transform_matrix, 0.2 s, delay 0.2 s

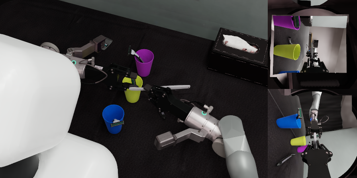R 444 -31 144, 21 97 8, 8 -9 99, 13. L 449 19 154, 16 -98 -8, 12 -6 99, 39. Camera -115 -229 938, 55 24 -80, 39 -92 0
right matrix: -0.974 0.083 0.210 0.444 0.202 -0.095 0.975 -0.031 0.101 0.992 0.076 0.144; gripper: 0.013
left matrix: 0.979 0.123 0.161 0.449 0.169 -0.062 -0.984 0.019 -0.111 0.990 -0.081 0.154; gripper: 0.039

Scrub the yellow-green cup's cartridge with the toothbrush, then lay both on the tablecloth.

right matrix: -0.974 0.077 0.212 0.447 0.205 -0.099 0.974 -0.031 0.096 0.992 0.081 0.147; gripper: 0.000
left matrix: 0.979 0.122 0.161 0.449 0.169 -0.062 -0.984 0.019 -0.110 0.991 -0.081 0.154; gripper: 0.000
